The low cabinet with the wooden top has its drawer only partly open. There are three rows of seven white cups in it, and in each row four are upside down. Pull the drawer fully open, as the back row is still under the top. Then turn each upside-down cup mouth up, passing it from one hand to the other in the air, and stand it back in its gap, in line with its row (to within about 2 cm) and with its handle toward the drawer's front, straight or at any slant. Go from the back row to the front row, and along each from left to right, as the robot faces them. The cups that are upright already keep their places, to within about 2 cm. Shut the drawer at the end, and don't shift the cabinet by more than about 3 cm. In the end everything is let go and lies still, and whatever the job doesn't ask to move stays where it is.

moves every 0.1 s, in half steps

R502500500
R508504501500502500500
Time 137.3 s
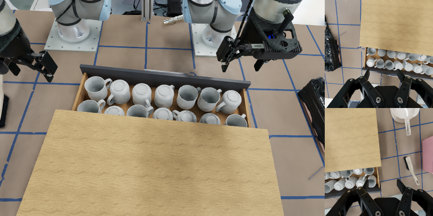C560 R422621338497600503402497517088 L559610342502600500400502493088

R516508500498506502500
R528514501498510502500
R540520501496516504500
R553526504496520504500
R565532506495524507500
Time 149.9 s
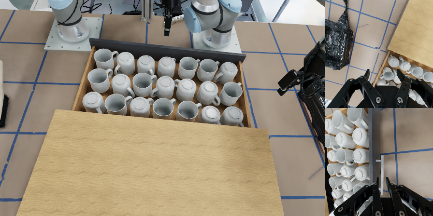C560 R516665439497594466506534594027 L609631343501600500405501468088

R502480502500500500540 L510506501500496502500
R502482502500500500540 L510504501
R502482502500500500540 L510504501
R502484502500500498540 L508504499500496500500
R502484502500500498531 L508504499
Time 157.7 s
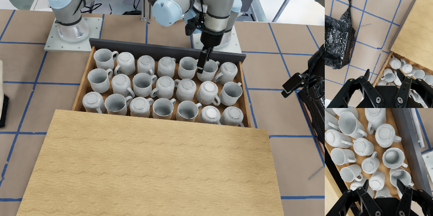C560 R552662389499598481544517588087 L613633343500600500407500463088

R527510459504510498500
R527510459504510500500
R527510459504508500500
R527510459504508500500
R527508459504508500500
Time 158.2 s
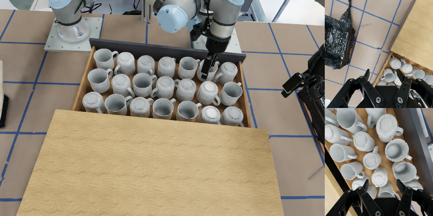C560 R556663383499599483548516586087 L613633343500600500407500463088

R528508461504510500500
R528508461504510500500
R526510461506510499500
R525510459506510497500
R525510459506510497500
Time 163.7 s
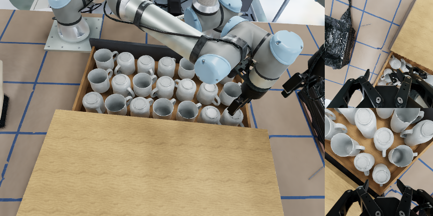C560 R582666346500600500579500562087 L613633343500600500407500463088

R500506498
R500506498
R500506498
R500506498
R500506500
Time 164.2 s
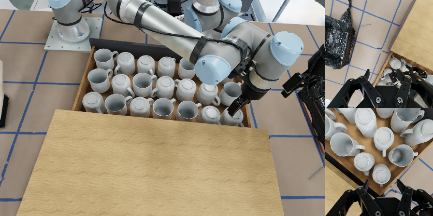C560 R582667346500600500579500562087 L613633343500600500407500463088

hold
hold
hold
hold
R500512500 L500500500500500500460
R500522500 L500500500500500500460
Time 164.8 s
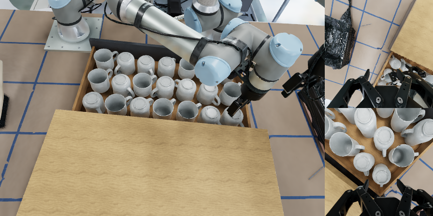C560 R582668346500600500579500562087 L613633343500600500407500463088

R500532500 L500500500500500500460
R500538500
R500542500 L500500500500500500460
R502542500 L500500500500500500466
R502542500 L500500500500500500479
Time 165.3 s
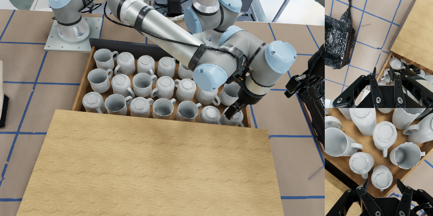C560 R582674346500600501579500562087 L613633343500600500407500463048

R502542500 L500500500500500500478
R500542500 L500500500500500500488
R500544500
R500540500
R500536500
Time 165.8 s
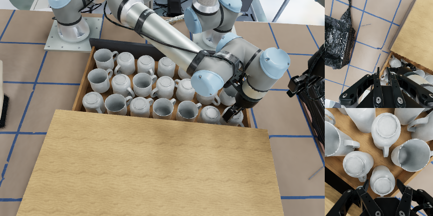C560 R582680346500600500579500562087 L613633343500600500407500463026

R500526500 L498500500500498502500
R500518500 L496500502
R500510500 L492500503501490508500
R500502500 L490500503502484514500
R500498498500500500460 L488498503502476520500
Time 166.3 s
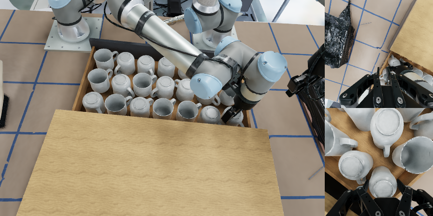C560 R582683346500600500579500562087 L612633343497600501408498460026

R500494498500500500460 L488498501503470524500
R500492498500500500460 L488500501505466528500
R500490500 L488500501505464530500
R500478500500500500460 L486500502508464531500
R500468500500500500460 L486500504508464531500
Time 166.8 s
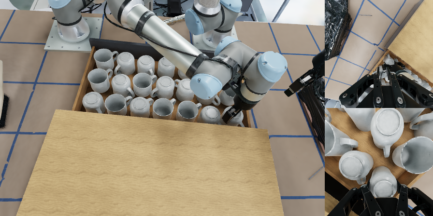C560 R582683346500600500579500562073 L610633344483599501418486445026

R500456500500500500460 L486500504510464531500
R502448500 L486500504510464531500
R502442500 L486500502512464531500
R502438498 L486500502514464531500
R502436498 L486500502516464530500
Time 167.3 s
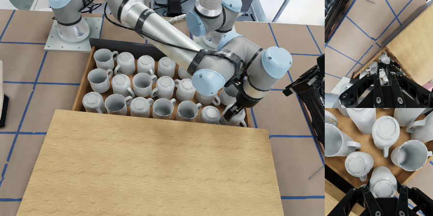C560 R582678346499600501579500562073 L608633344468595502431478431026

R502436500 L488498501516464530500
R502436500 L488498503518466530500
R502436500 L488498503518466530500
R502436500 L486498504520466530500
R500436500 L486500502520466530500
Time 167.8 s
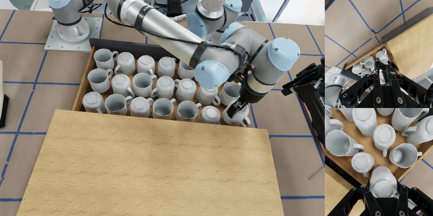C560 R582670346499600501579500562073 L606633345452588503450475417026

R500438500 L486500502522468530500
R500440502 L488500501522468532500
R500442500 L488498501524470531500
R498446500500500498490 L488498501524470531500
R496446500499498490490 L488498501526470529500
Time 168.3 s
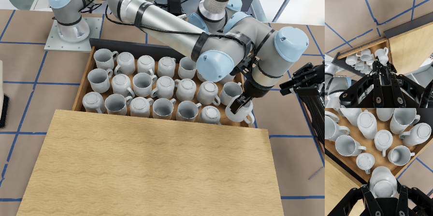C560 R582662346500600501579500562073 L603633345438578504468479408026

R494446501498496484490 L488498501526472529500
R490442499497492476490 L488498503528472529500
R488438499497490470490 L488498503528474531500
R486440500496488466490 L488498503530474531500
R484442500496488464490 L488498501530474531500
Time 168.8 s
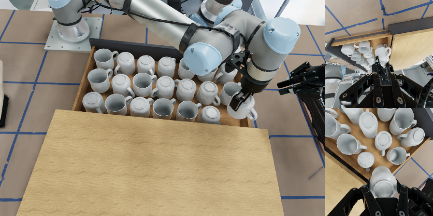C560 R581656346510600500576492564073 L602632346427568504483488402026

R484444500494488464490 L488498501532476531500
R484446500494488464490 L488498501532476529500
R486448498494488464490 L488498501532478529500
R486450498494488464490 L488498501534478528500
R488452497494488462490 L488498501534480530500
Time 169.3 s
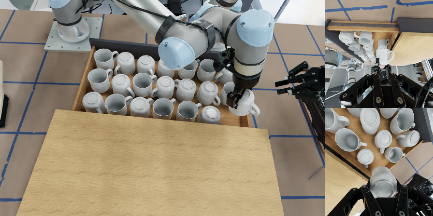C560 R578649345529596499569480570073 L599632346416554505497504400026

R488454499492490463490 L488500501534480530500
R490458499492490463490 L488500501536482530500
R490460499492490463490 L488500501536484530500
R492462499492490463490 L488498503536484530500
R492464499492490463490 L488498503536486530500
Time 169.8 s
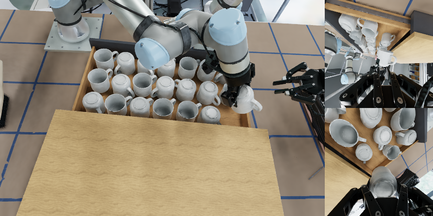C560 R577645345545589498561471574073 L598632347409541505504521402026

R492464501490490463490 L488498503538486530500
R494466501490490465490 L488498501538488530500
R494466501490490465490 L488498501538490530500
R494468501490490465490 L488498501538490530500
R494470499490490463490 L490498501538492530500
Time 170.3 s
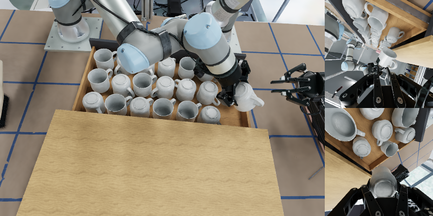C560 R576642345563578497550463579073 L595631347403523505505542409026

R496472498488490463490 L490498501538492530500
R496472498488490463490 L490498501540494530500
R496474500488492463490 L490498501540494530500
R496474500488492463490 L490498503540496530500
R496474500488492463490 L490498503539498528500
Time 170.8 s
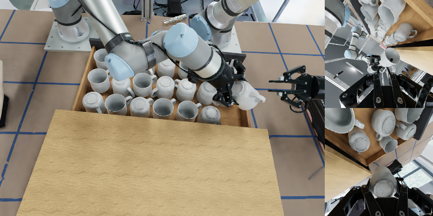C560 R575639345576564496538459583073 L594630348400507505500560420026

R496476500488492463490 L490498503539500528500
R498478500488494465490 L490498501540500530500
R498484500488494465490 L490498501540502530500
R498484500488494465490 L490498501540502530500
R498484498488494465490 L492500501533504526500
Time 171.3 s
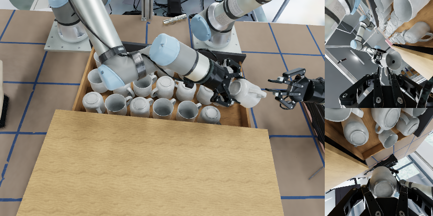C560 R575637345586550495529459586073 L592630348400492505491573432026

R496484498488494465490 L492500501529504521500
R498486498489496473490 L494500501520502516500
R498488500489496473490 L494500501513502511500
R498488500489496473490 L494500501507502505500
R498490500491498479490 L494502501
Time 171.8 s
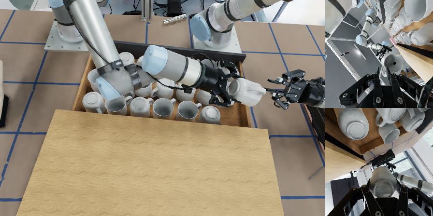C560 R575635345594534495519460590073 L591630348402483505483579442026

R498488500491498477490 L494502503
R498488500491498475490 L492502503
R498488498491498479490 L494502503
R498488498492498481490 L492502503
R498486498492498483490 L492502503
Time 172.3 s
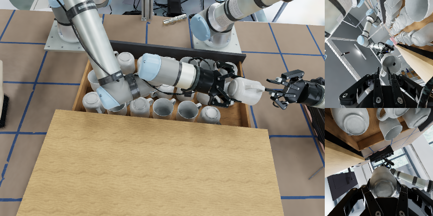C560 R574635345597524495515462591073 L591630349402482505482580442026

R498488498494498487490 L492500503
R498488498497500490490 L492500503
R500490498497500492490 L492500503
R500492498 L494500501
R500492498 L494500501
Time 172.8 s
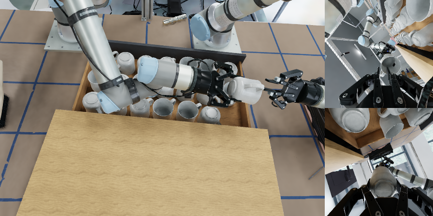C560 R574634345598519495512464592073 L590630349402482505482580442026

R502494498 L496500500
R502494498
R502496498
hold
hold
